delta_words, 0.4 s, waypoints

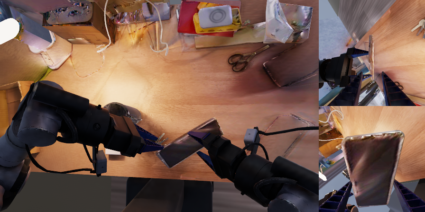R -17 684 -58, -66 65 38, 26 67 -70, 78. L -114 629 -54, 65 69 -31, -50 70 50, 39. Camera 849, -17 98 7, 99 17 0

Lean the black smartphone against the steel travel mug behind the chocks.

R tipaway 0 close 15 L right 36 down 40 near 21 tipnear 1 close 7
